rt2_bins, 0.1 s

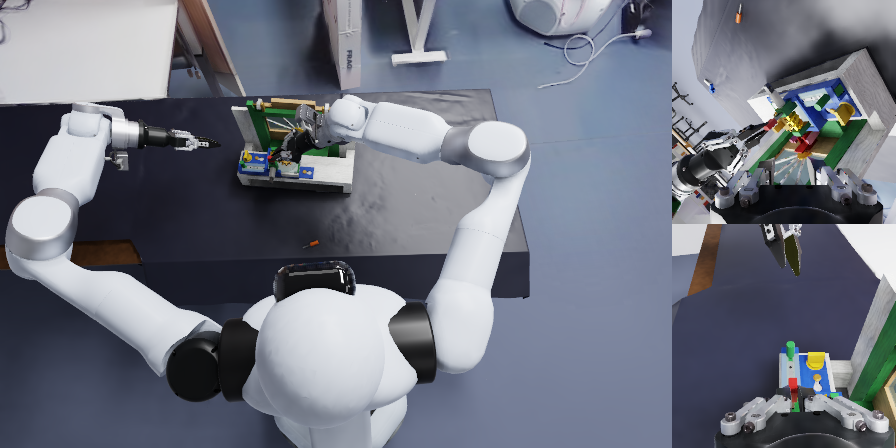R 543 119 173, 12 72 -69, 99 -17 0, 9. L 567 263 232, 8 -86 -50, 64 43 -64, 34. Camera -28 -21 1167, 34 -2 -94, -9 -100 -1

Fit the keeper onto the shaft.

0 128 128 127 128 128 128 255 128 128 128 128 128 128 158
